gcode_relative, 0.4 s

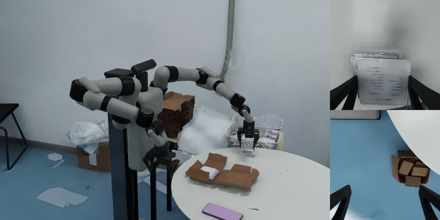R 318 -328 125, -4 3 -100, 100 1 -4, 89. L 510 241 45, 4 -16 -99, -95 -31 1, 63. Base. Camera 950 -1454 865, -45 83 -34, 88 48 0

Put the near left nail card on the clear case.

T2 G91 G1 X2.1 Y4.6 Z-7.3 A0.3 B-0.7 C0.8 S56.3
